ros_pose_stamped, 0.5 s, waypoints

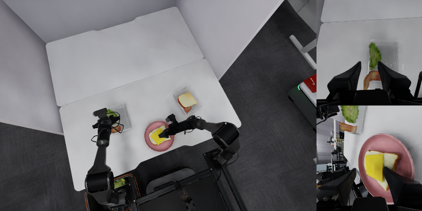R 258 -45 69, 6 78 -62, 23 -62 -75, 75. L 461 264 117, 49 10 -87, 3 -99 -10, 45. Camera 142 34 1103, 28 -11 -95, -35 -94 0
right_pose: {position: {x: 0.2575, y: -0.0455, z: 0.0694}, orientation: {x: -0.895, y: -0.092, z: -0.079, w: 0.428}}
right_gripper: {position: 0.0750}
left_pose: {position: {x: 0.4614, y: 0.2641, z: 0.1174}, orientation: {x: -0.967, y: -0.005, z: -0.251, w: 0.051}}
left_gripper: {position: 0.0449}

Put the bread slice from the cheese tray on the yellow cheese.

right_pose: {position: {x: 0.2651, y: -0.0794, z: 0.1132}, orientation: {x: -0.919, y: -0.197, z: -0.052, w: 0.337}}
right_gripper: {position: 0.0481}
left_pose: {position: {x: 0.4613, y: 0.2640, z: 0.1174}, orientation: {x: -0.966, y: -0.004, z: -0.252, w: 0.051}}
left_gripper: {position: 0.0444}
